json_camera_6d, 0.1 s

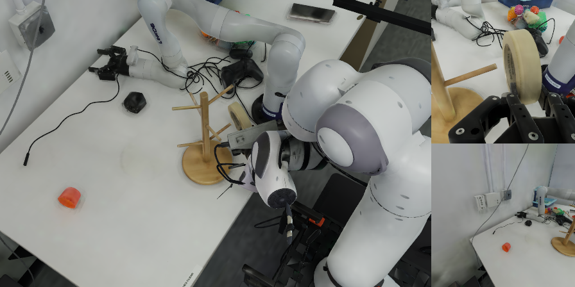R 96 -36 1335, -17 -48 86, 96 -29 2, 31. Camera 1261, 0 -54 -84
{"arm": {"position": [0.096, -0.036, 1.335], "rotation": [-0.245, -0.826, -0.508, 0.955, -0.295, 0.019], "gripper": 0.031}}

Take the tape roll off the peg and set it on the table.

{"arm": {"position": [0.107, -0.045, 1.363], "rotation": [-0.186, -0.839, -0.511, 0.958, -0.270, 0.094], "gripper": 0.000}}
